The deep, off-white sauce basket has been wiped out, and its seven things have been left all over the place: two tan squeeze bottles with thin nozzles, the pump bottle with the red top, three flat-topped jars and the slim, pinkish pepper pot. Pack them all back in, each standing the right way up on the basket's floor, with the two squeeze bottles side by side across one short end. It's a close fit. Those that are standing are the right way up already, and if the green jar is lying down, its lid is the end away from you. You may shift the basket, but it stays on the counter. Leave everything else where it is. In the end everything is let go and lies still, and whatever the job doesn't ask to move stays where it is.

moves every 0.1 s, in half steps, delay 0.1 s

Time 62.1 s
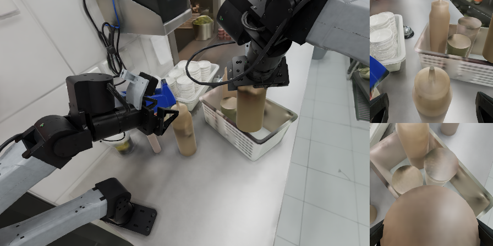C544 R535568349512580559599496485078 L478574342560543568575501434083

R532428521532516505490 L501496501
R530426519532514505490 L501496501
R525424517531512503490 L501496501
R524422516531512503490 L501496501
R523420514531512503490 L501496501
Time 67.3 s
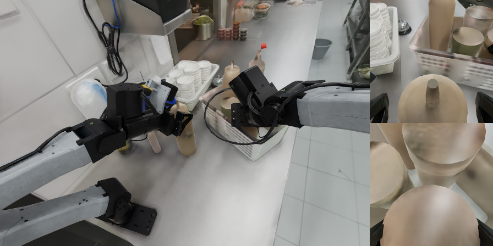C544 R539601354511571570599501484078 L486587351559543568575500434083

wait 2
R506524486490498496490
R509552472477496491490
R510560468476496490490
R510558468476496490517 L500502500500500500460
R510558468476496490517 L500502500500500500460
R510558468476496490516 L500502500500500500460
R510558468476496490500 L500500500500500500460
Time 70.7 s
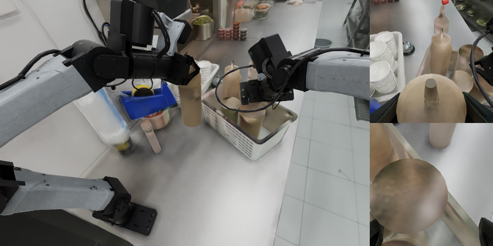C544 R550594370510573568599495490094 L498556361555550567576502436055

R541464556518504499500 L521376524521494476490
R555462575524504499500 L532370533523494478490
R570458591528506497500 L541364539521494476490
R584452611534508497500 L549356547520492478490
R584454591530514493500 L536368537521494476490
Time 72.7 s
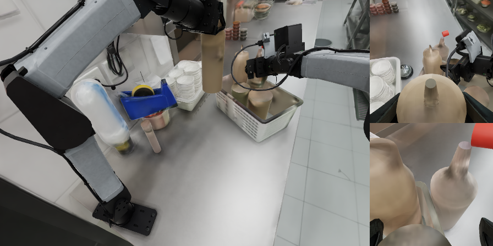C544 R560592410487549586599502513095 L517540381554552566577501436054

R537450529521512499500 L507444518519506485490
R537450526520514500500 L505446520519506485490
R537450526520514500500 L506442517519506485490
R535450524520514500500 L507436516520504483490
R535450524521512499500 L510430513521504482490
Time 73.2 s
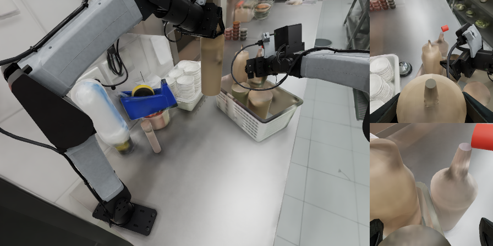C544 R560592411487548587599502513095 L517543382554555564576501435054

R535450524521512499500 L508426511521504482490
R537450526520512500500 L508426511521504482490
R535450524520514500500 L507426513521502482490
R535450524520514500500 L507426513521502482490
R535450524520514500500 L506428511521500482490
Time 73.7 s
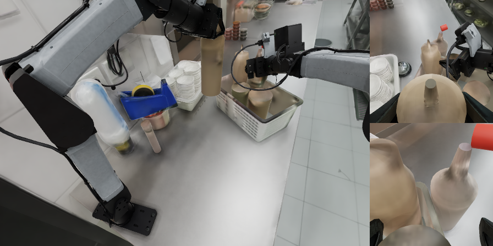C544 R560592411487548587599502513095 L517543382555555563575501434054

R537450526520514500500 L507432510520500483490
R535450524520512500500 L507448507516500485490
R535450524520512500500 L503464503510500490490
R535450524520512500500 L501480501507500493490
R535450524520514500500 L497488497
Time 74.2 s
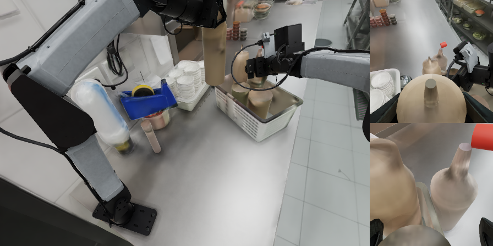C544 R560592411487548587599502513095 L518535384559545567575501434054

R535450524520512500500 L497492497
R535450524520512500500 L496498496
R535450524520514500500 L494500494
R535450524520512500500 L494500494
R535450524520512500500 L496502496
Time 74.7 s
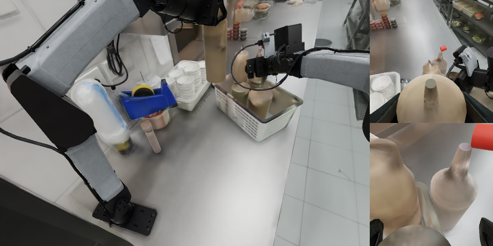C544 R560592411487548587599502513095 L518534384559543568575501434054

R535450524520512500500 L497504497
R535450524520512500500 L500508500
R535450524520514500500 L501510501
R535450524520512500500 L501508501
R535450524520512500500 L501504501
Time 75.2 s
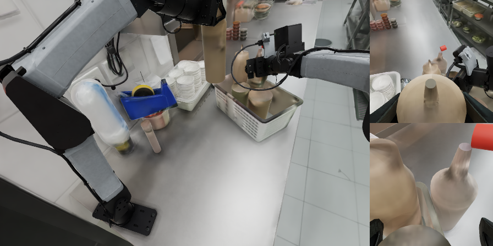C544 R560592411487548587599502513095 L518534383559543568575501434054

R535450524520512500500
R535450524520512500500
R538450513520514500500
R538452502520514500500
R540448486520512500500
R541446468517512497500
R543438452511512497500
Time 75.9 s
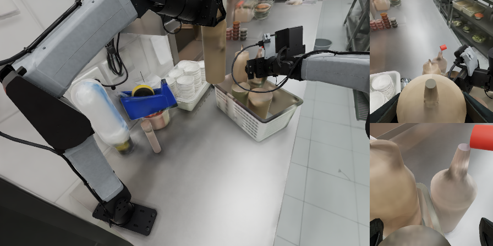C544 R561592410487545588599502513095 L518534383559544568575501434054

R542430442509508497500
R542414434503500497500
R540398427500492497500
R547384423493482496500
R552384416489474494500
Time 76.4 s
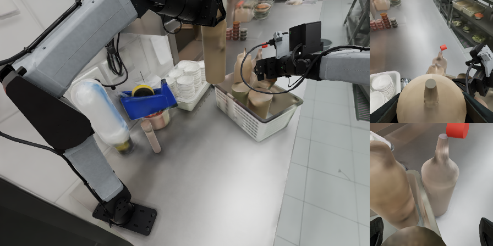C544 R568586400489548587599501513095 L518534383559544568575501434054

R542412425483470494500
R520438438482466496500
R505462448483468497500
R498474452483472500500
R490482459486476500500
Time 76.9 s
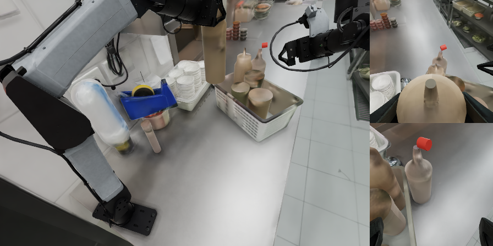C544 R581573392482554582597498522095 L518534383559544568575501434054

R490484467489478500500
R495490474490482501500
R496494479490484501500
R497498480490484501500
R496498482490484501500
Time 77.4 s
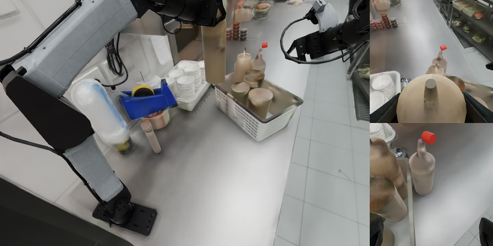C544 R584571389477559578595497530095 L518534383559544568575501434054

R492496483491486503500
R487494484494490503500
R482494484496490504500
R482492487496492504500
R480492489497492506500
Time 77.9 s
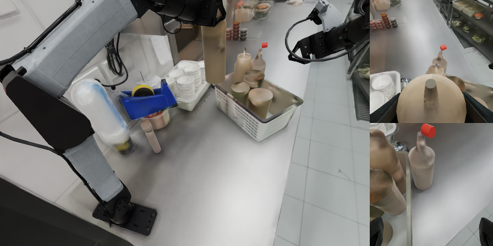C544 R585572388475561575594497533095 L518534383559544568575501434054

R482490490499494504500
R483492491499494504500
R487492493
R493490496
R497492497
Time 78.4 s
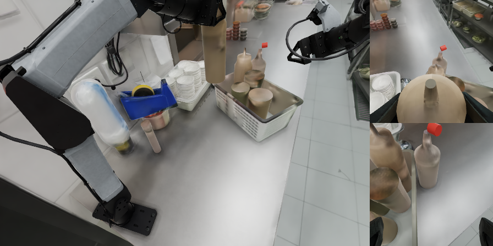C544 R584571387472562573593500536095 L518534383559543568575501434054

R499494499
R500494500
R500494500
R500494500
R500496500
R500496500
R500496500
R500496500
R500496500
R500496500
R500496500
R500496500
R500496500
R500496500
R500496500
hold
R493506524507496504487 L510510513499496501490
R485516548514490509487 L520520528499494501490
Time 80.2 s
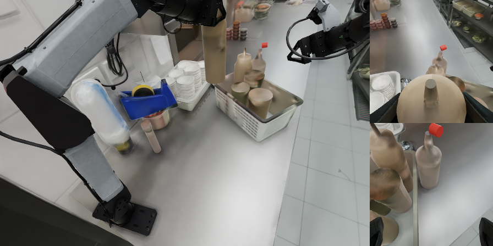C544 R584571387472562573593500536092 L518534384559544568575501434054

R478526572521486513493 L527530541499490501490
R471546590522480517500 L529538550499488501490
R468560596521480519500 L529534550500486497490
R464560594525478520500 L531522548503486494490
R461548592528478520500 L531512546504486493490
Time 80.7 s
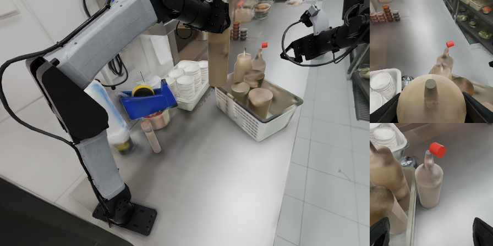C544 R581576399463551578590500543082 L523543392554548569578502437054

R460536585530478519500 L529504544506486492490
R467522561523484514500 L520494531506490492490
R468526548517486511500 L517498528506490492490
R470526541514488509500 L515498527506490494490
R470532541511490509500 L518500530506490494490
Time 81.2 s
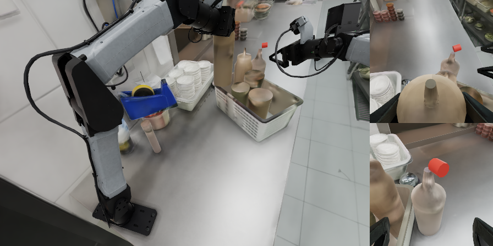C544 R577580411452537580586500551082 L528547399551547572581501441054

R473546535507492507500 L520502528504490496490
R476550529503494509500 L515502521503492494490
R484542521501494507500 L511500517503492494490
R487534515500496506500 L508496514503492494490
R491528511499496504500 L508494514504492496490
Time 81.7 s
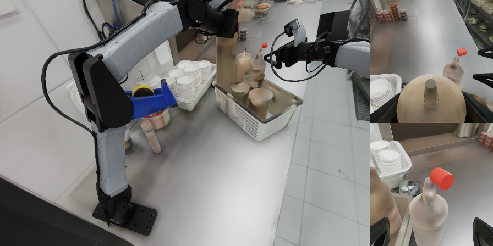C544 R574583415449531580584498554082 L531550403549547574583501444054

R491528508 L510494516504492496490
R491532508496498504500 L510496516504492496490
R493538507494498506500 L507496513501494496490
R493536507493498504500 L506494509501494496490
R494528503494498503500 L501492504503496497490
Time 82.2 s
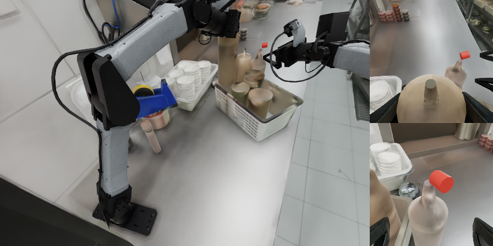C544 R574584416448530580584499554082 L533551406547546575584501446054

R496512501 L499492501
R496496499 L499492501
R499492499 L499492501
R500492500 L499492501
R501492499 L500494500
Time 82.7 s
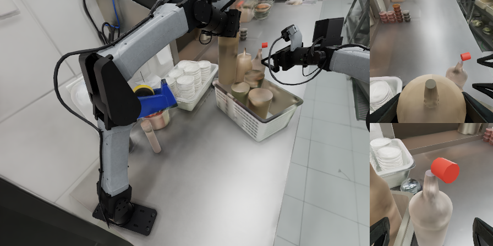C544 R573587417447531579583501555082 L533551406547546576585502447054

R501492499 L500492500
R501496499 L500494500
R501496499 L499496499
R501496499
R501496499
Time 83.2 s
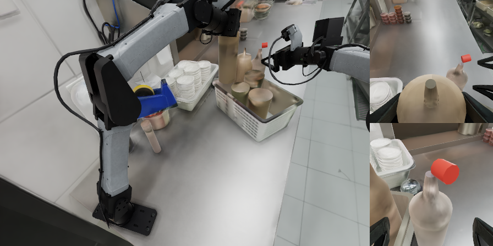C544 R573587417447531579583501555082 L533551406546545577585501448054

R501496499
R501496499
R501496499
R501496499
hold
R501496499
R501496499
hold
R501496499
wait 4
L499496499
L499494499
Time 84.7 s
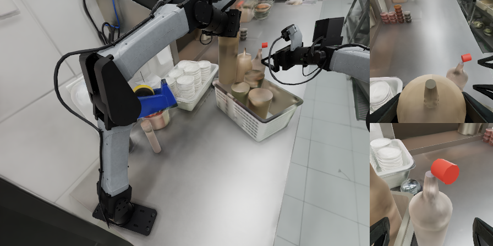C544 R573587417447531579583501555082 L533551406546545576585501448054

R493508510 L500504497501500499490
R486520520 L501514496503500497490
R480532531 L504532496504500496490
R473554541 L508542500504500493490
R470586546493502501500 L508546503504500493490
R471606548490502501500 L506546506506498494490
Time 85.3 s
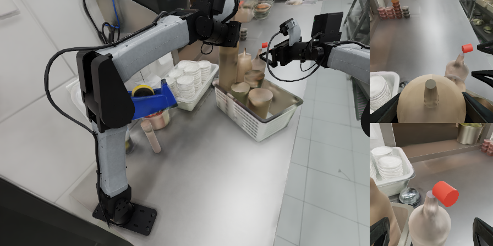C544 R570583420447527580583497556082 L533560405546546576585501447054

R476604544489504503500 L506542506507498493490
R480588542490504501500 L504538504507498493490
R487566530493504501500 L503538503507498493490
R491552520493504501500 L503536503507498493490
R496552510490504501500 L501516504506498494490
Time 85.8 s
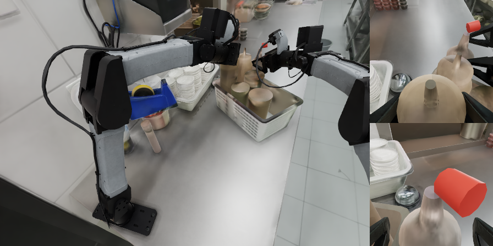C544 R566592426446528580583498556082 L534573405547546575585501447054

R497550508490504501500 L501512504506498497490
R497550508493504501500 L500512506506498497490
R497550508493502501500 L500524506
R496548507493502501500 L500524503
R497542506494502500500 L500518503
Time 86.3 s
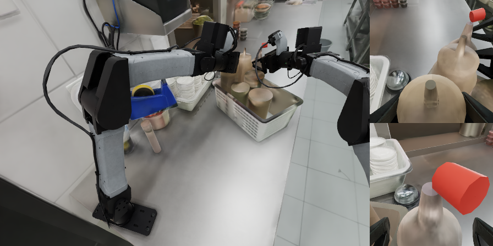C544 R566595426447529580583499555082 L534581405547545576585500447054

R499520504 L501512504503500500490
L501516504
R500488500 L500518506
R500490500 L500522506
R500490500 L501524507
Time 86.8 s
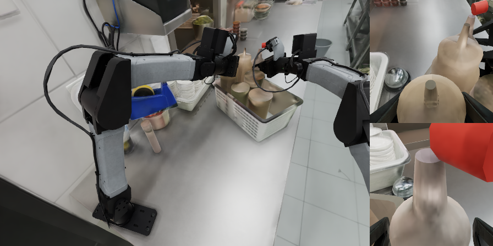C544 R566600427448531579584501555082 L534583404547544576585500447054

R501492499 L501520507
R501494499 L501516507
R501494499 L501514507
R501494499 L501516507
R501494499 L501516507
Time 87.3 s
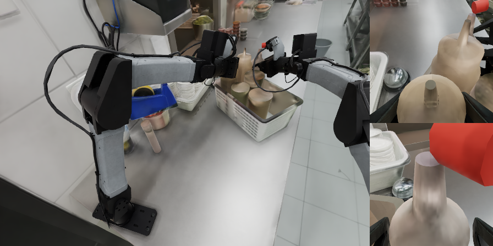C544 R566599427448531580584500555082 L534584404547543577585500447054

R501494499 L500516506
R501494499 L500518506
R500494497 L500518506
R500496500 L501518504
R500494500 L503518503
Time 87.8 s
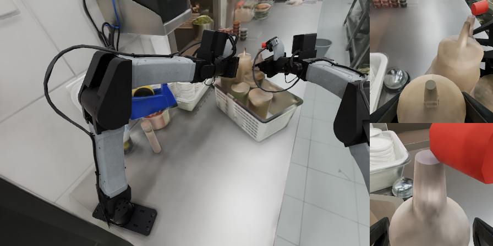C544 R566600427448531579584501555082 L534584405548543577585500447054

R500490500 L503518503
R500490500 L501516501
R500490500 L501510501
R500490500 L500502500
R500490500
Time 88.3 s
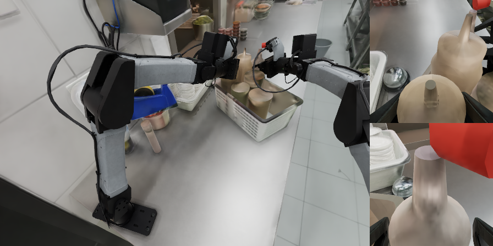C544 R566600427448531579584501555082 L534586405547544577585500447054

R500490500
R500490500
R500490500
R500490500
R500490500
R500490500
R500492500
R500494500
R501496499
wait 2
L494532494491500508490
L489560489484500515490
L487580484480500520490
R500498500500500500460 L487578484480500520518
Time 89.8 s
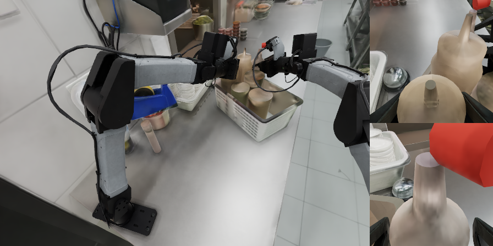C544 R566599427448531580584500555082 L534586405547544577585501447054

R500500500499500501460 L486578486480500520518
R500502500499500501460 L485578487480500520516
R500502500500500500460 L486578486479500518500
R500502500500500500460 L487580484479502518500
L489580483477502520500
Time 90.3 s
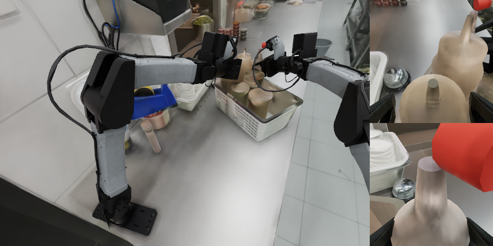C544 R566599427448531580584500555064 L534586405547543577585501448070

R499472501508498500490 L480562472479502518500
R499440504517498500490 L475538460480502517500
R499432504520496500490 L472518460484502513500
R500412503525496500490 L462496450486498514500
R500394503530496499490 L455472440489496511500
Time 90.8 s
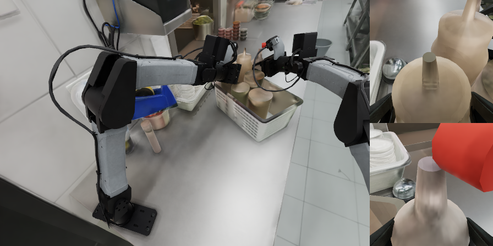C544 R566599427448531579584501555064 L533590403545549574585502447071

R504376499530496499490 L461466440490486513500
R509360492530496499490 L465474445490476513500
R520338483530496499490 L469498449489464517500
R519342485533494499490 L471508464489470514500
R513352490535494499490 L469504480491476511500
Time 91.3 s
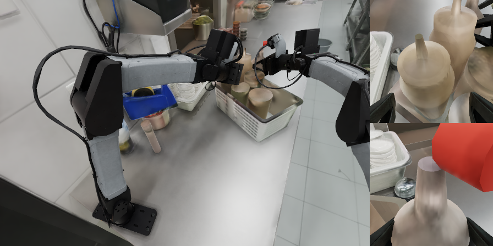C544 R567596425448533579584503555064 L531586395536553577589506454071

R520344486535494496490 L465508481490470513500
R538350479533496496490 L461510477491462514500
R558350474533496493490 L462512470491458517500
R551360478533498493490 L468524470491470517500
R554364481534498492490 L462532473490470518500
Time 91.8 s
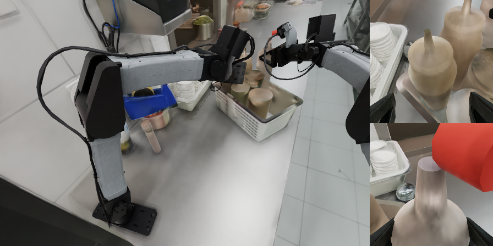C544 R572587423447532579583502555064 L530584392523554581594507468071

R555372476533498490490 L449532474491466520500
R562378472533496490490 L445528470491460520500
R560380469531494489490 L445524467494462520500
R553376459531494489490 L431524456494456523500
R546374452530492490490 L411526447496450524500
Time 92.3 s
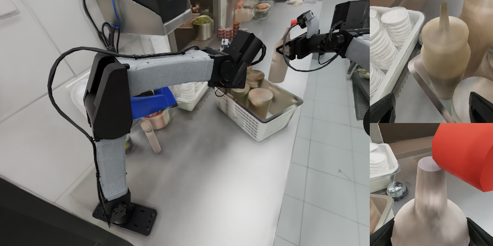C544 R585579420450531581585498553064 L527586388506557582598512484071

R513372439526488495490 L396522440496450524495
R481372432523482497490 L387516434497452523495
R465384430520480500490 L385510434498456521500
R455392426518478499490 L380500432500462520500
R457400422518480499490 L378494430501468518500
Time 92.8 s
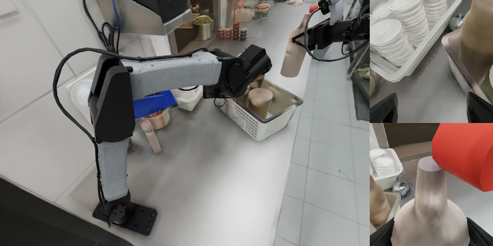C544 R591566408449530581584498554064 L516590379481558580598518511066

R458406418517480497490 L375480427501472516500
R468418439518484496490 L397472444503480511500
R467422437518484496490 L400470447503484509500
R464432432516484496490 L397478444503486509500
R455440418513482496490 L387482437501488510500
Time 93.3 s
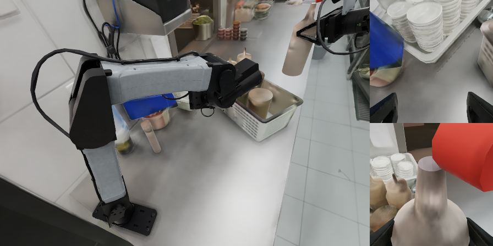C544 R586557395444530577581499559064 L502590370471557577596517523066

R461442437514484497490 L407480448501490510500
R457444436516484499490 L407478451501492507500
R451452433514486497490 L403480450501494507500
R443464422510486499490 L389484438500496506500
R451460444513486499490 L410482451500496508500
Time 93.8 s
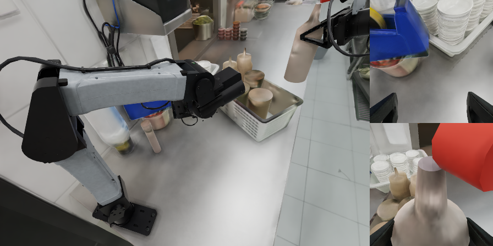C544 R581554382441533574578502562064 L489588361471557577596512527066

R455460454514488500490 L411482453500498506500
R459470461513490502490 L407490451499500507500
R457484456507492501490 L392494441497500506500
R462478470510492501490 L413490454
R473468487514494500490 L417494458497500506500
